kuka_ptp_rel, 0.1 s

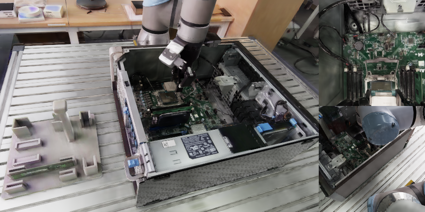R joints 64 -103 143 -131 -90 65, 332 -20 89, 0 -3 -100, 100 -1 0, 44. Camera 768 -270 512, -62 29 -73, 29 95 13

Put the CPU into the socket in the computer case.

PTP_REL {A1 -0.02, A2 1.41, A3 0.61, A4 -2.00, A5 0.00, A6 -0.02}
GRIP(4.6)
